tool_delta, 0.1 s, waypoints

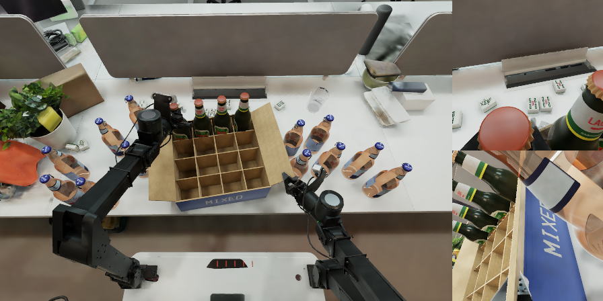R 198 742 313, -49 24 84, 56 82 9, 4. L -179 649 522, 22 34 91, 97 0 -23, 28. Camera 896, 0 87 48, 100 0 0

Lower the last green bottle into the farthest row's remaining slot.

R500500500500500501496 L493500503500497500519
